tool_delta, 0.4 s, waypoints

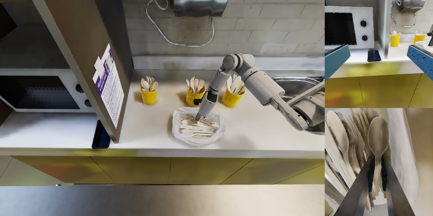R 180 646 448, -21 97 -10, 36 17 92, 10. L -282 546 97, 8 -1 100, 100 0 -8, 94. Base. Head 0 52. Camera 681, 0 78 62, 100 0 0

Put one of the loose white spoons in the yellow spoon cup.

R505484464500499500496 L500500500500500500500 B500500500
